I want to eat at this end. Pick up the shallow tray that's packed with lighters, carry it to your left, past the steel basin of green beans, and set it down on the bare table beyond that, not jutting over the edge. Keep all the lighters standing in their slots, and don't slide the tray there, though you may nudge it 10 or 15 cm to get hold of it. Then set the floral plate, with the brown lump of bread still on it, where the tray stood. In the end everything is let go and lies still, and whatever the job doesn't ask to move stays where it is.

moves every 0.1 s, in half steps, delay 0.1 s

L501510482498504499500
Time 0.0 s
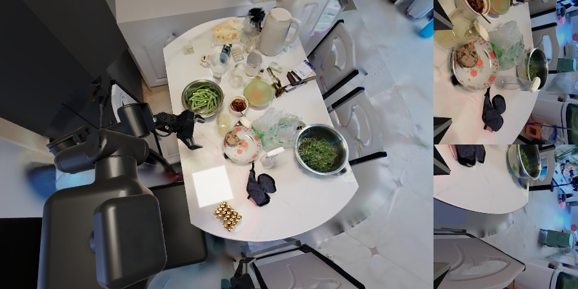C572 R541714199576558529535501406106e432708162 L490715327581559493491501400107e370683296

L500520462499510497500
L499536436497516496500e469450519
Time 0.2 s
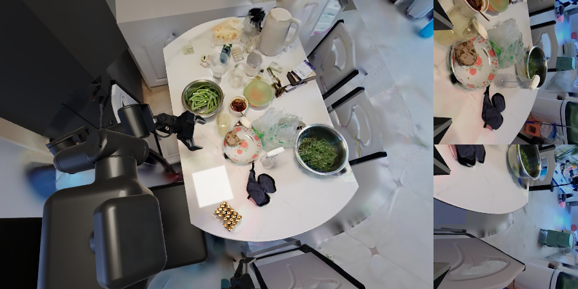C572 R541714199576558529535501406106e432708162 L490716324581558491488501401107e368681297

L498546417496518495500e467442535
L494558403494522499500
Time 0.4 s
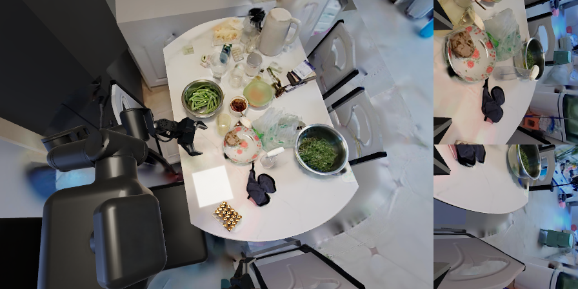C572 R541714199576558529535501406106e432708162 L491720317582555486482501402107e366677299

L494558399493524496500
L496554398494524494500e501486544
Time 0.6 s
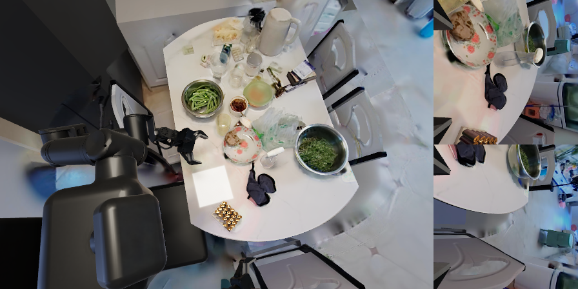C572 R541714199576558529535501406106e432708162 L491725307582553478474500404107e365674302

L496556398493524496500e509498550
L496556398495526497500
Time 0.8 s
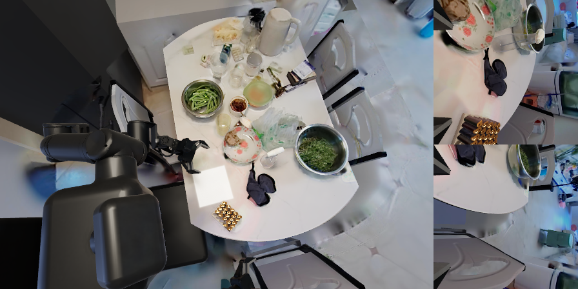C572 R541714199576558529535501406106e432708162 L490731297580551470465499406107e365674306

L500552400496524495500
L502550401495522493500
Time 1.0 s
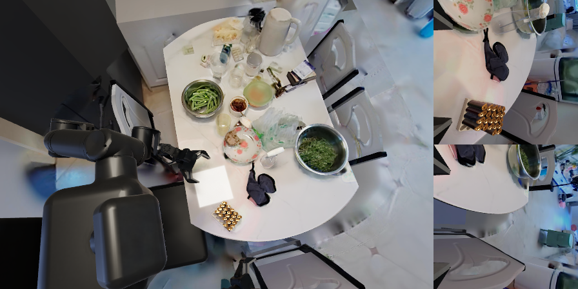C572 R541714199576558529535501406106e432708162 L490736287578550463458499409107e367676309

L502550401495522493500
L507556404495524493500
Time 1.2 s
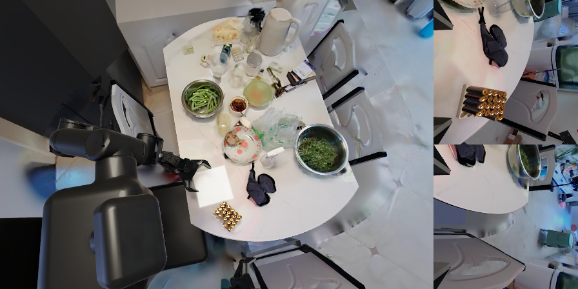C572 R541714199576558529535501406106e432708162 L490743274576546454449499414107e371682310

L512556406495524493500
L520558417497522494500
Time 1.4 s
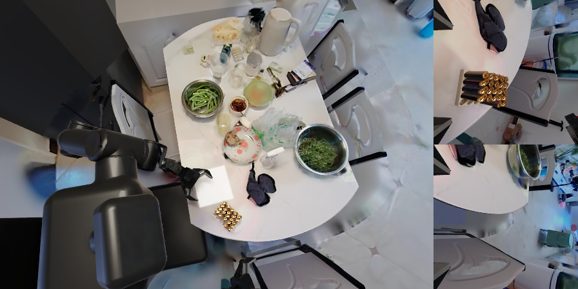C572 R541714199576558529535501406106e432708162 L491747267574544449443499418107e374686310

L528556428497520494500
L529544452497516496500
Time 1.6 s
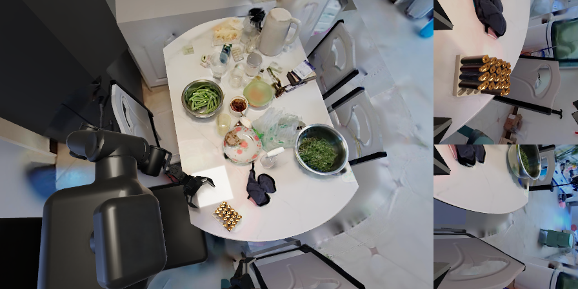C572 R541714199576558529535501406106e432708162 L493753260571542443437499422107e380691309

L526534469497512496500
L517516486499506497500
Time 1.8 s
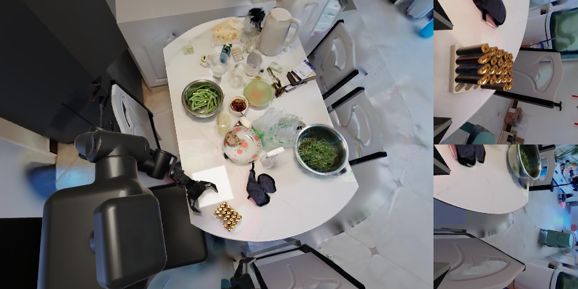C572 R541714199576558529535501406106e432708162 L496757257569541440434499425107e384695309

L505506496
hold
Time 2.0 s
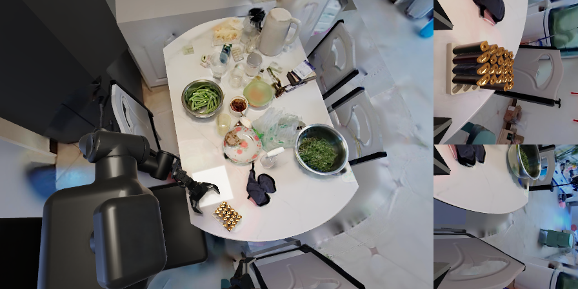C572 R541714199576558529535501406106e432708162 L497758256568541439434500425107e385696309

hold
L515504494
L531510489
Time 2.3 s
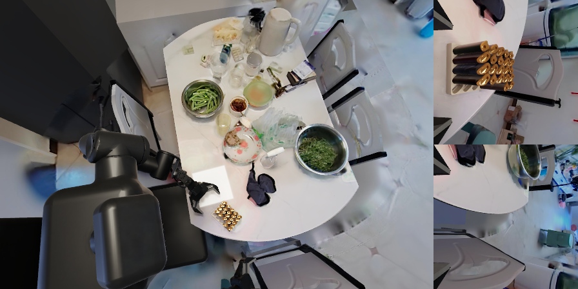C572 R541714199576558529535501406106e432708162 L497758256568541439433499425107e386697309

L544518478
L546524470
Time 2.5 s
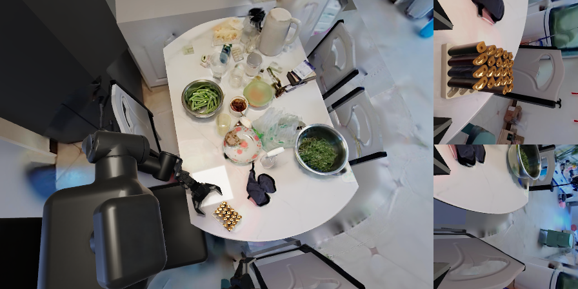C572 R541714199576558529535501406106e432708162 L502760254568541439433500425107e389700307

L544524465
L541524466
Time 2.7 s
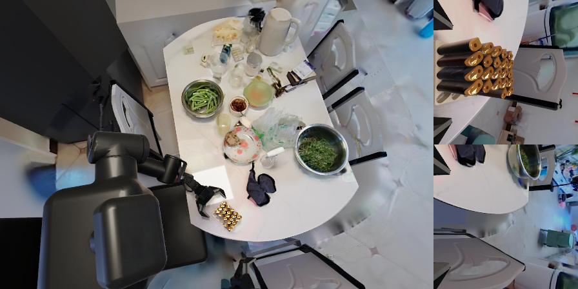C572 R541714199576558529535501406106e432708162 L506762250568541439433500425107e393703304

L533518473e539520503
L524514481e532514513
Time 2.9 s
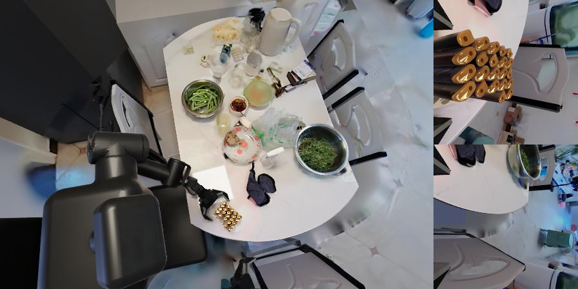C572 R541714199576558529535501406106e432708162 L510764247568540439434499425107e397705304

L512508491
L504502497
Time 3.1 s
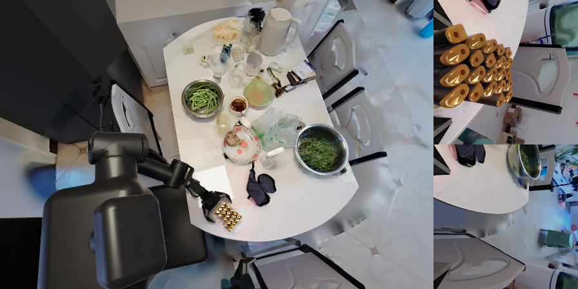C572 R541714199576558529535501406106e432708162 L511765246568541439433500426107e399706305

hold
hold
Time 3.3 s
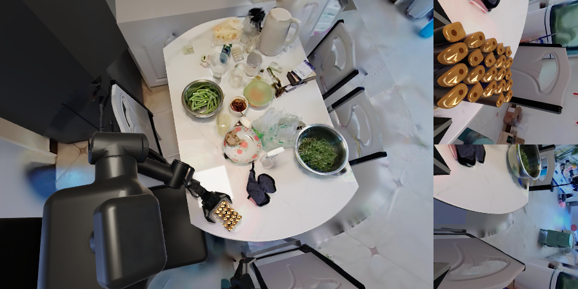C572 R541714199576558529535501406106e432708162 L511765246568541439433500426107e400706305

L500500500500498500466
L500500500500498500466
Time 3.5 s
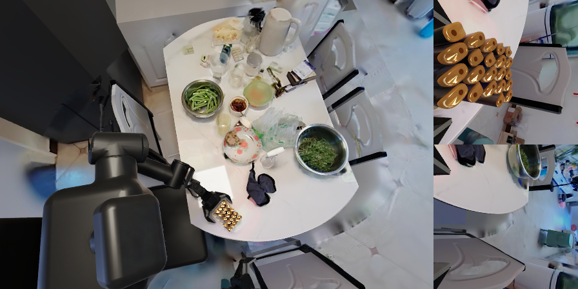C572 R541714199576558529535501406106e432708162 L511765246568541439434500425099e400706305

L500502500500500500474
L500502500500500500483
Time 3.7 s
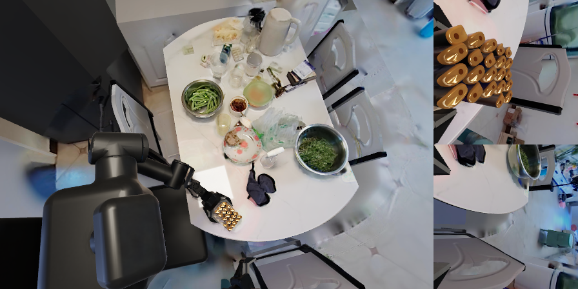C572 R541714199576558529535501406106e432708162 L511765246568541439434500425091e400706305

L500500500500500500483
L500500500500500500483
L500492500
L500484500
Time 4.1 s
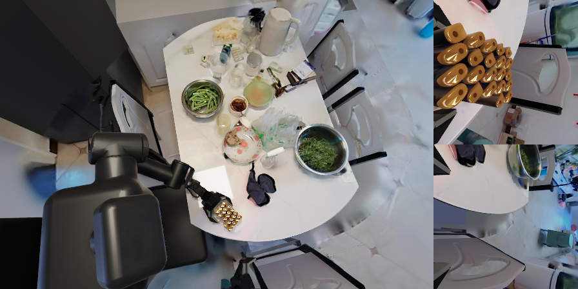C572 R541714199576558529535501406106e432708162 L511765246568541440434499425091e399706305

L499466502
L502450505
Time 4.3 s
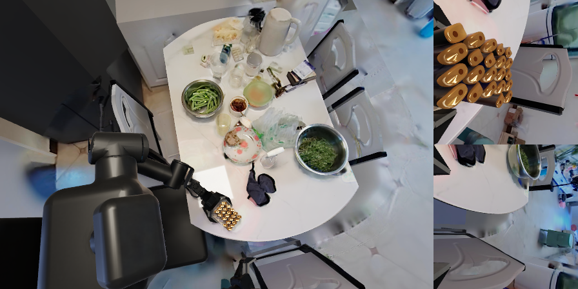C572 R541714199576558529535501406106e432708162 L510762247568542440434499425091e398705305

L502450508e491490525
L501456510e493490526
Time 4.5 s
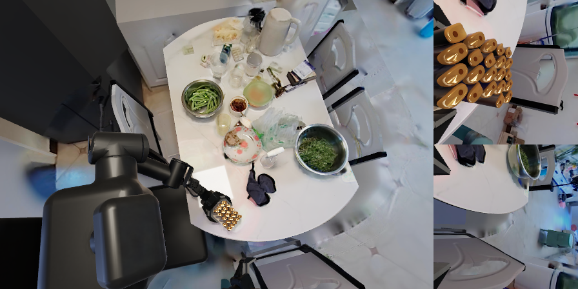C572 R541714199576558529535501406106e432708162 L510759248568542440434499425091e397705307

L503472504
L504484497
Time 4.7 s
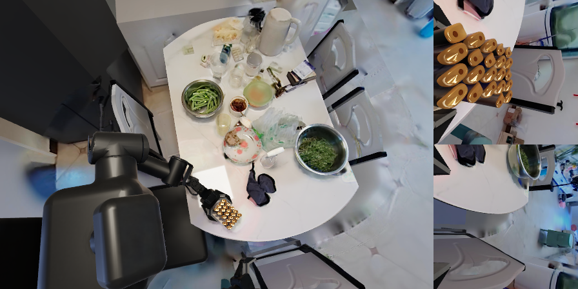C572 R541714199576558529535501406106e432708162 L510756248568542440434500425091e396704309

L503492499
L503492499
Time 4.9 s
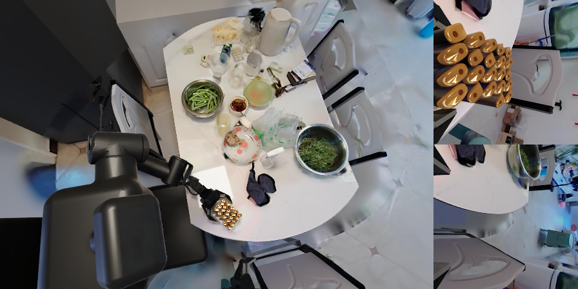C572 R541714199576558529535501406106e432708162 L510756248568541440434500425091e396704309

L503492499
L503492499
L504492497
L504492497
L503494499
L503494499
L503494499
L503494499
L503494499
L503496499
